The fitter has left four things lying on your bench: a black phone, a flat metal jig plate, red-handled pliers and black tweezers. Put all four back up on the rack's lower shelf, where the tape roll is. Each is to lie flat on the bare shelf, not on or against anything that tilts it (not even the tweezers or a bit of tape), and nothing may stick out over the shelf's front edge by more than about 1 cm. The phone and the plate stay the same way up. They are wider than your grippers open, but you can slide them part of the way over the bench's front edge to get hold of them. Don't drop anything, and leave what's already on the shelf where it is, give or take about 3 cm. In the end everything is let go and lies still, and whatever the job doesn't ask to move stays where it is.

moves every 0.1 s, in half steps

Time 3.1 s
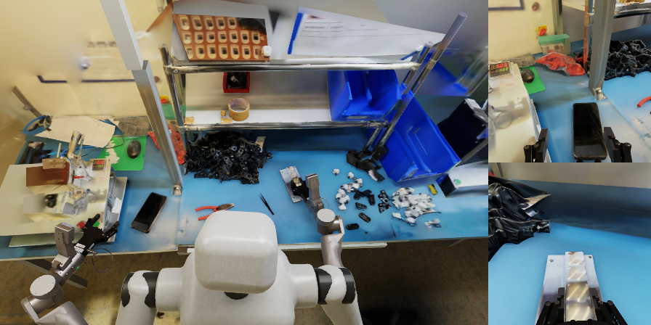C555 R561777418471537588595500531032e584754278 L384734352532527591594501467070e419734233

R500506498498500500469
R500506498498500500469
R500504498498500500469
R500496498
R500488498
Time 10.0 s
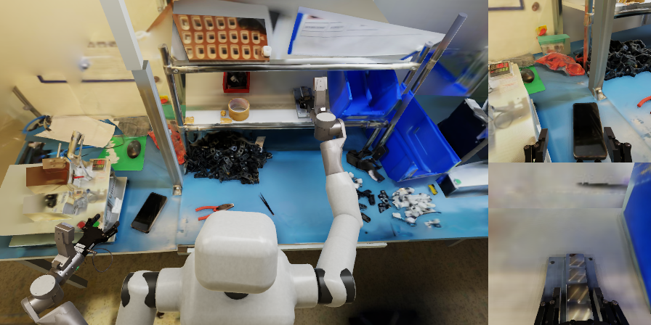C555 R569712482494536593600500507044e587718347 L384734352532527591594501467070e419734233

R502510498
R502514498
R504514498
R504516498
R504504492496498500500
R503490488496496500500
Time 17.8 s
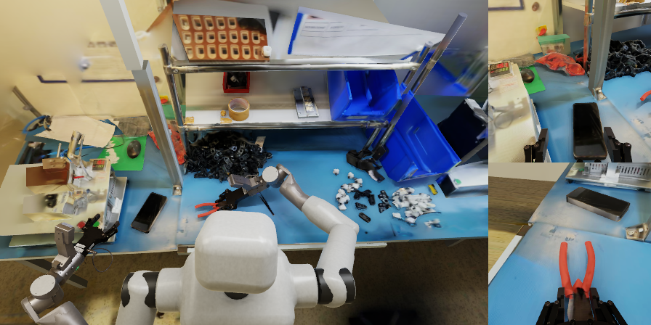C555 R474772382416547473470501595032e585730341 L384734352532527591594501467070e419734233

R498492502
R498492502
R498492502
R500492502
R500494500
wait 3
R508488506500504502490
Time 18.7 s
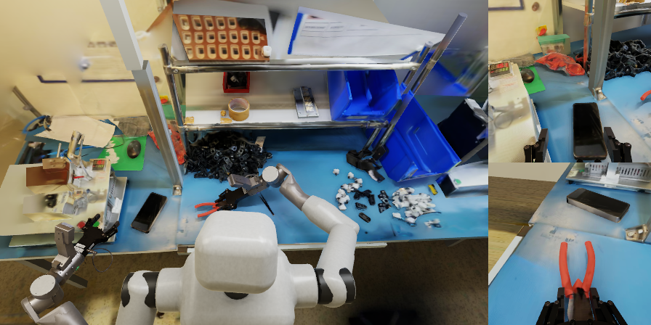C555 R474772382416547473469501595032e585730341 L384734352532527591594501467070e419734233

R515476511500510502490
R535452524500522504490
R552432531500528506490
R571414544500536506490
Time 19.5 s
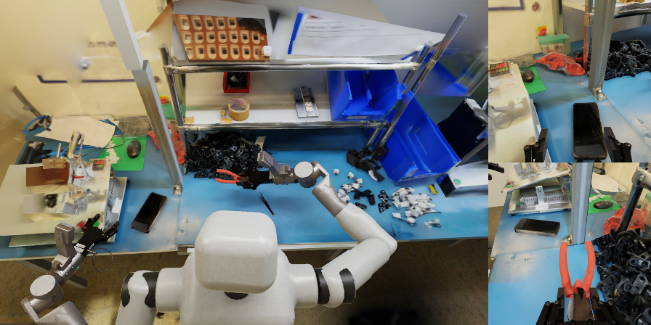C555 R498740399410540518519500598032e609721325 L384734352532527591594501467070e419734233

R581402549504544506490e539490446
R581404553502546508490
R581406557504548506490
R582418565504548502490
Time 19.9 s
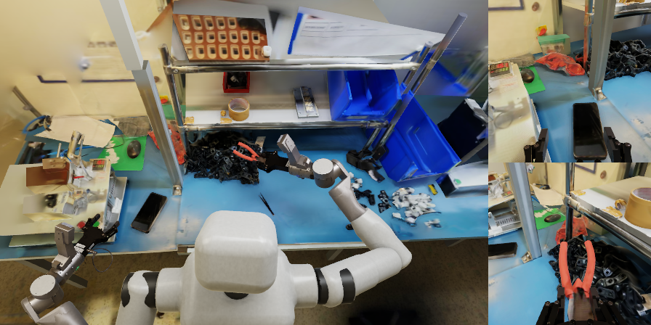C555 R515721411420535548552501585032e615719317 L384734352532527591594501467070e419734233

R578426572502548500490
R573442584500550498490e477522525
R563450590500548498490e459532546
R548464593498542500490
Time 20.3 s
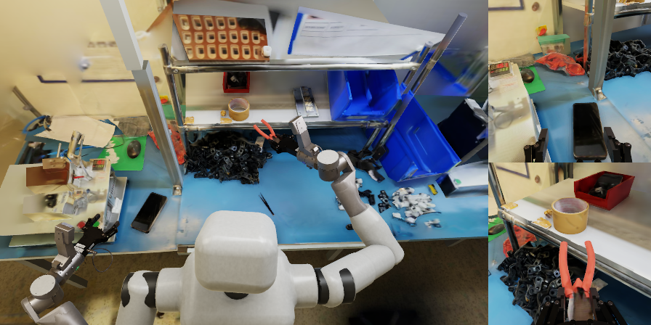C555 R531712429443539573579500561032e610722322 L384734352532527591594501467070e419734233

R540472594498540498490
R528480595496538498490
R519486593494534498490
R515492593494534500490e436488570
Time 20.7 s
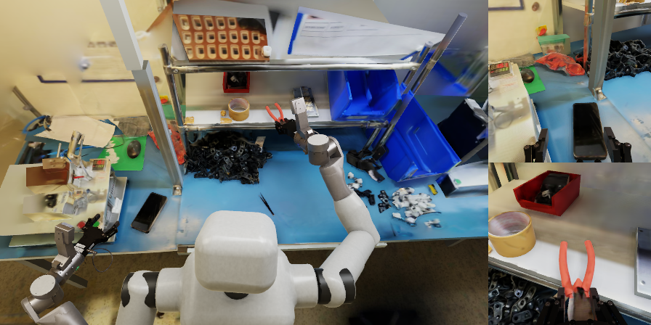C555 R539709448467543584593500537032e597724336 L384734352532527591594501467070e419734233

R516494595496536500490e436478566
R514502595496534498490
R512506595496532500490
R507514584496526500490
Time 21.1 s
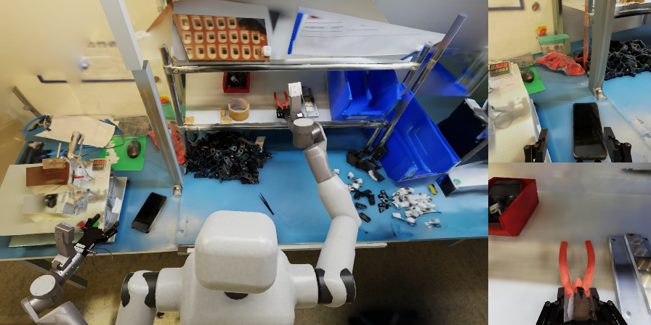C555 R543711467489546588599500513032e584720348 L384734352532527591594501467070e419734233

R504520570496520500490
R501520544498512500490
R498516526
R497508512e504488504
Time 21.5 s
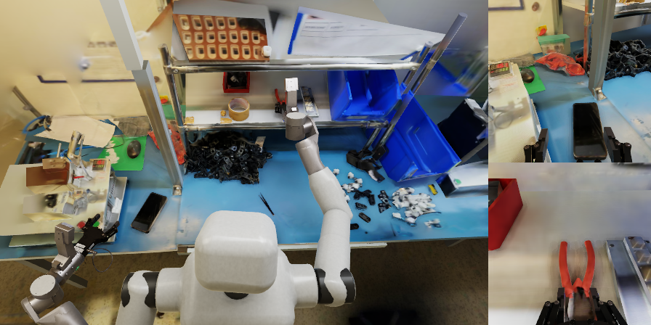C555 R543715475495547588600501506032e578717352 L384734352532527591594501467070e419734233

R498502504e508490502
R506496504
R506496504
R502498502
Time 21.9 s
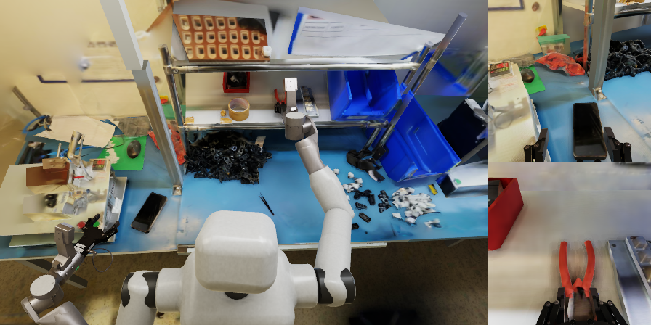C555 R543715475495547588600500506032e579716352 L384734352532527591594501467070e419734233

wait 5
R502506500
R502512500
R502512500500500500519
R500506500500498500519
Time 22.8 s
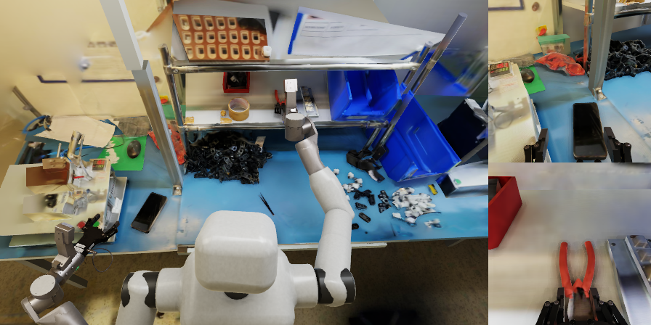C555 R543716476495547588600500506039e579716352 L384734352532527591594501467070e419734233

R500502500500498500516
R500504498
hold
R500504498
R500504500
R500492494
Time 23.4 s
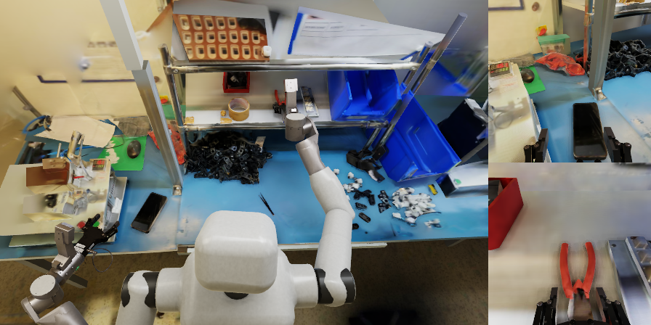C555 R543716475494546588600500506049e580717351 L384734352532527591594501467070e419734233

R501480488
R496470462500496500500
R495470440500494500500
R491484420500490498500
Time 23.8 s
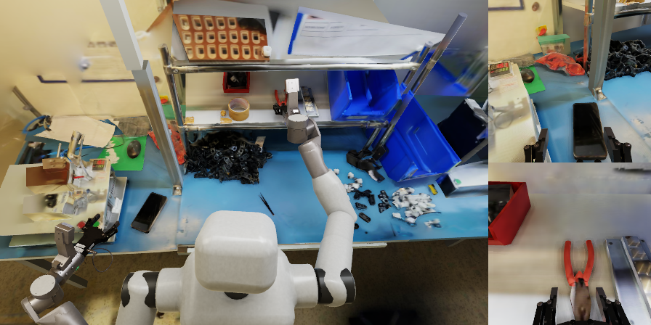C555 R542710469493546588600500508049e582718350 L384734352532527591594501467070e419734233

R489494409502488498500e552526459
R490502404502488498500e559522454
R492504404500488496500
R488514405500486498500
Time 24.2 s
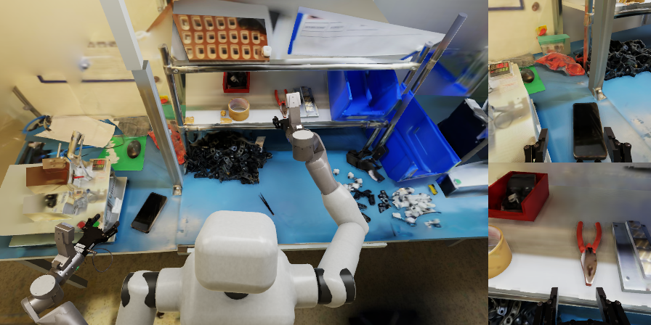C555 R539708448485545588598499518049e593723340 L384734352532527591594501467070e419734233

R488522405502484500500
R489550409500484498493e572506428
R485568413500484498493e578496421
R487592423498482496491
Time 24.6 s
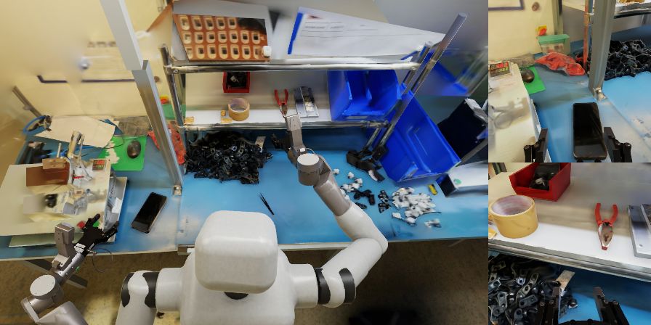C555 R536716430474543587596499529043e605725326 L384734352532527591594501467070e419734233

R484608429498482498494
R486624431496484498492
R482634429494482498494
R484636427494484498493
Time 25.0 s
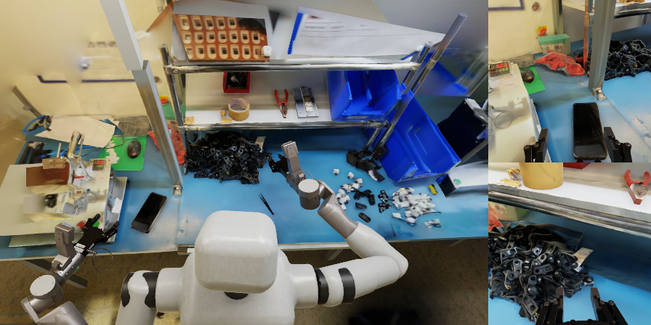C555 R532737418464541584591498540034e614725310 L384734352532527591594501467070e419734233

R483636423494486498495e520502427
R481632415492486498500e512506431
R481628409492490500500
R485610413492494500500
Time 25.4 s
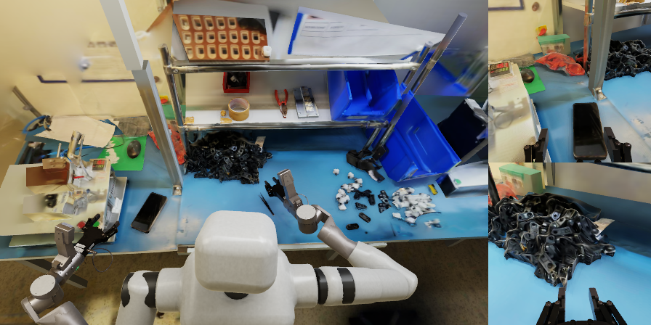C555 R529760403457542580588499548030e617725298 L384734352532527591594501467070e419734233

R483598415490494499500
R491566440494496498500
R494544458494498500500
R499522480
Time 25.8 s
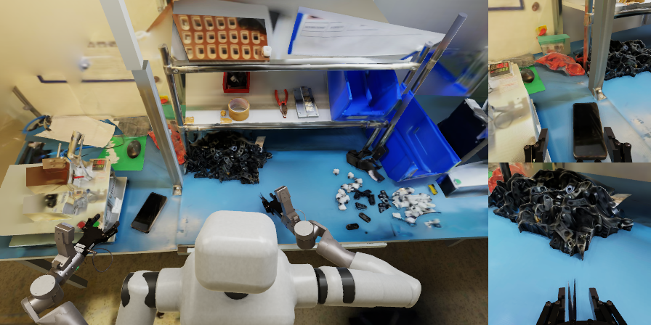C555 R527770393456544578587500549030e618724294 L384734352532527591594501467070e419734233

R499512490
R500506496
R500506496
R500504496
R500504498
R500504498
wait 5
R502516494
